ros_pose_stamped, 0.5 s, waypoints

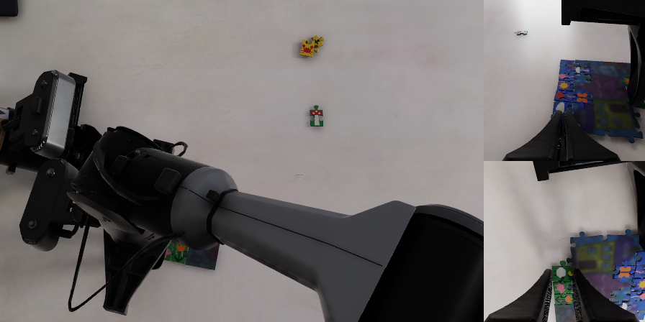R 195 41 24, -1 -2 -100, 97 -25 0, 18. L 278 62 11, -10 -89 -44, -99 10 2, 1. Camera 19 -10 831, 31 -6 -95, -1 -100 6
right_pose: {position: {x: 0.1953, y: 0.0409, z: 0.0238}, orientation: {x: 0.791, y: 0.612, z: -0.010, w: 0.006}}
right_gripper: {position: 0.0176}
left_pose: {position: {x: 0.2783, y: 0.0624, z: 0.0111}, orientation: {x: 0.572, y: -0.625, z: 0.350, w: 0.399}}
left_gripper: {position: 0.0014}

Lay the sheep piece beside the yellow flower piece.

right_pose: {position: {x: 0.1975, y: 0.0442, z: 0.0243}, orientation: {x: 0.769, y: 0.639, z: -0.002, w: 0.006}}
right_gripper: {position: 0.0129}
left_pose: {position: {x: 0.2781, y: 0.0624, z: 0.0112}, orientation: {x: 0.572, y: -0.625, z: 0.350, w: 0.399}}
left_gripper: {position: 0.0011}
